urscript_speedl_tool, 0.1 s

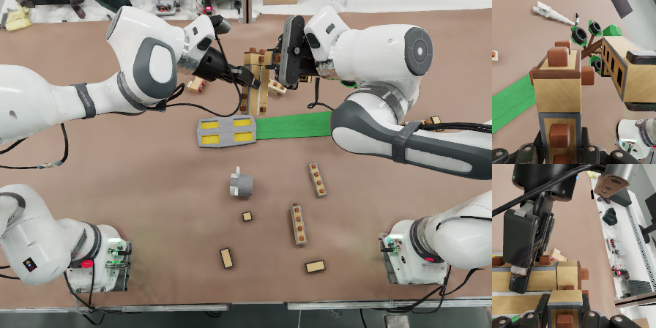R 59 580 488, -57 65 51, 7 -58 81, 32. L 8 652 467, 75 66 5, 60 -64 -49, 31. Camera 1032, -1 94 35, 100 1 0

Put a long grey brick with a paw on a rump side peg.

speedl(in_tool([-0.005, 0.005, 0.017, 0.03, 0.02, 0.00]), a=5) # right
rq_move(254) # right
speedl(in_tool([0.000, 0.000, 0.000, 0.00, 0.00, 0.00]), a=5) # left
rq_move(254) # left
